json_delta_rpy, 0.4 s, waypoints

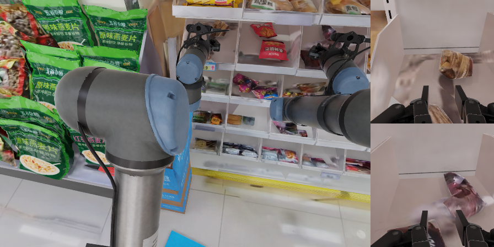R 799 -396 50, 94 -12 -33, -13 -99 0, 35. L 825 46 54, 94 -9 -34, -10 -100 1, 34. Camera 79 -2 609, 52 12 -84, 12 -99 -6

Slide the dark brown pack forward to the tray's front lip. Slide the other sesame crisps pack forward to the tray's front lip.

{"right": {"position": {"x": 33.6, "y": -29.7, "z": -3.1}, "rotation": {"roll": -0.9, "pitch": -6.2, "yaw": -6.9}}, "left": {"position": {"x": 37.2, "y": -25.7, "z": -2.9}, "rotation": {"roll": -0.5, "pitch": -6.2, "yaw": -5.8}, "grip": 0.40}}
